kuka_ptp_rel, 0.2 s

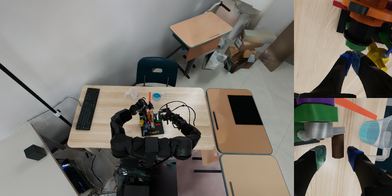R joints 35 33 -66 59 -22 15 5, 378 -100 79, 56 45 -69, 74 11 67, 31. L joints -57 -15 73 61 -52 -22 79, 329 64 119, 1 0 -100, -91 -40 -1, 0. Camera -172 31 1268, 50 0 -87, 3 -100 2

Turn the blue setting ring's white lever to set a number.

R: PTP_REL {A1 -0.20, A2 0.31, A3 0.14, A4 0.66, A5 0.27, A6 0.14, A7 -0.38}
R: GRIP(31.9)
